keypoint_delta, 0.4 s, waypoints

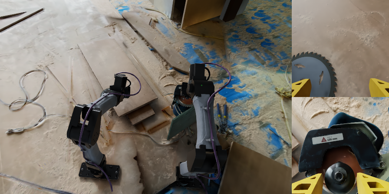R 226 695 506, 11 83 55, 98 -1 -18, 35. L -143 848 626, -7 70 71, 100 8 1, 63. Camera 956, 1 83 56, 100 -1 0

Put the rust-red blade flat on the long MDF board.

R500504501504501495495502497 L501500502501496503501496503
